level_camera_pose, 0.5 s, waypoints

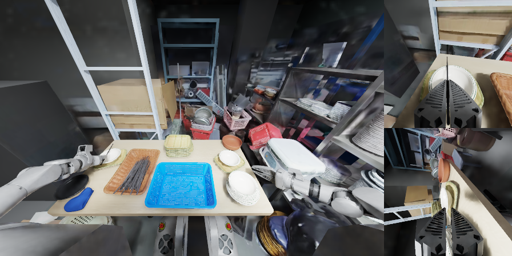R 398 590 430, -63 35 69, 22 94 -27, 14. L -641 610 551, -17 61 77, 98 0 21, 5. Base. Camera 683, 0 55 84, 100 0 0
R599648357437535569522594473014 L340652388483561577598500521005 B500500500

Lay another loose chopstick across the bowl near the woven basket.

R600648357437535569523594473016 L340652388483561577598500521015
